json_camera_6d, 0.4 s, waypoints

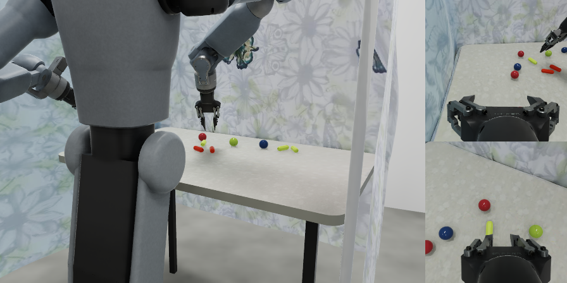R -11 -51 1411, 6 78 62, 99 1 -12, 34. L -375 -85 1295, 55 42 73, 76 13 -64, 103. Camera 350, 0 -97 -23
{"right": {"position": [-0.011, -0.051, 1.411], "rotation": [0.102, -0.625, 0.774, 0.993, 0.015, -0.119], "gripper": 0.034}, "left": {"position": [-0.375, -0.085, 1.295], "rotation": [0.362, -0.900, 0.242, 0.756, 0.132, -0.641], "gripper": 0.103}}

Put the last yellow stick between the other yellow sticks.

{"right": {"position": [-0.035, -0.032, 1.422], "rotation": [0.122, -0.629, 0.768, 0.991, 0.030, -0.133], "gripper": 0.035}, "left": {"position": [-0.375, -0.085, 1.295], "rotation": [0.362, -0.900, 0.242, 0.756, 0.132, -0.641], "gripper": 0.103}}
